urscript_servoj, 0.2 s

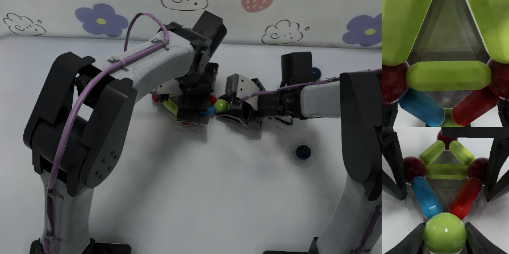R joints 6 119 52 0 -58 -65, 345 -51 20, 12 87 -48, 99 -13 1, 35. L joints -30 125 87 -48 10 -111, 351 -3 22, -2 -19 -98, 99 -15 1, 90. Camera 48 1 721, 33 3 -94, 4 -100 -2
servoj([0.1019, 2.0839, 0.9058, 0.0048, -1.0178, -1.1293]) # right
rq_move(157) # right
servoj([-0.5149, 2.1731, 1.5219, -0.8389, 0.1780, -1.9431]) # left
rq_move(0) # left

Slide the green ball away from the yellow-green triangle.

servoj([0.0384, 2.0720, 0.9187, -0.1172, -1.0269, -1.2279]) # right
rq_move(255) # right
servoj([-0.5116, 2.1729, 1.5206, -0.8408, 0.1627, -1.9527]) # left
